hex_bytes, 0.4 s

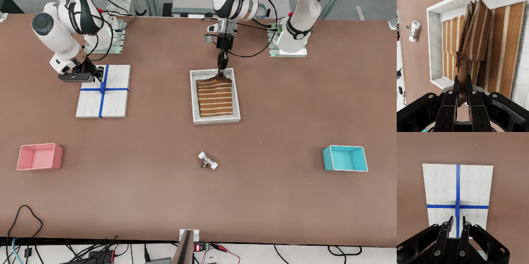R -485 841 546, -1 100 7, -100 -1 -1, 30. L 110 834 569, -9 69 -72, -8 72 69, 12. Camera 933, 0 95 31, 100 0 0

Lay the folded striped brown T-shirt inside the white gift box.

8048018007F580180EA8A7FB8028037FA7F7808FFE
